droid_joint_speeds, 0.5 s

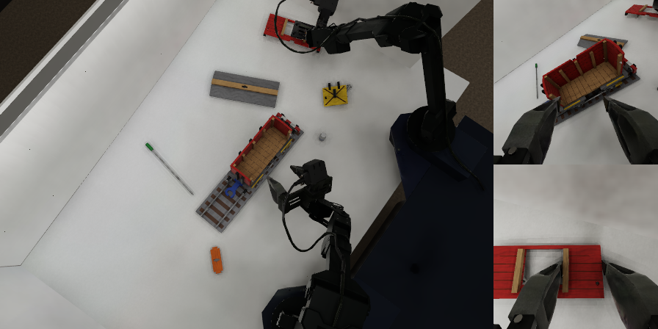R joints -6 32 26 -59 30 118, 418 -413 17, 22 -44 -87, -94 -34 -7, 58. L joints -74 5 53 -87 -47 63, 234 25 155, 81 -19 -56, -42 -85 -32, 69. Camera 177 251 1280, 13 -17 -98, -80 -60 0

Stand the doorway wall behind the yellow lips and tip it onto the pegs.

[0.00, -0.15, 0.00, 0.21, 0.08, -0.25, 0.76, 0.14, -0.16, 0.14, 0.39, 0.24, -0.03, 0.60]
